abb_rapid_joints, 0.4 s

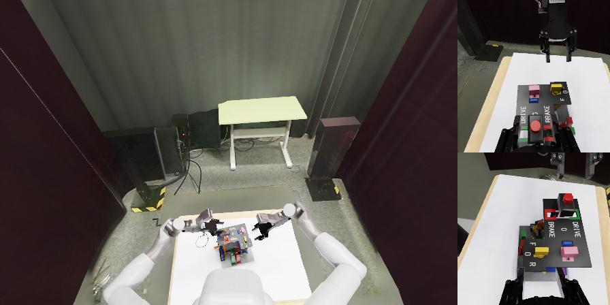R joints 61 55 -75 -80 33 1 71, 418 -148 256, -12 71 -69, 99 16 -1, 44. L joints -47 48 60 -93 -40 18 -47, 453 34 292, 13 -86 -50, -99 -15 -1, 43. Camera -55 -9 1386, 71 -2 -71, -6 -100 -3
T_ROB_R: MoveAbsJ [61.5,54.7,-74.6,-80.1,33.3,0.8,70.9], vmax, fine, tool0;
T_ROB_R: g_MoveTo 44.1;
T_ROB_L: MoveAbsJ [-47.5,48.1,60.3,-92.5,-40.3,17.5,-46.5], vmax, fine, tool0;
T_ROB_L: g_MoveTo 43.0;

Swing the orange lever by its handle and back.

T_ROB_R: MoveAbsJ [64.7,56.1,-77.0,-79.8,34.9,0.1,71.8], vmax, fine, tool0;
T_ROB_R: g_MoveTo 45.2;
T_ROB_L: MoveAbsJ [-47.6,51.9,59.0,-94.3,-41.8,17.6,-48.4], vmax, fine, tool0;
T_ROB_L: g_MoveTo 42.4;
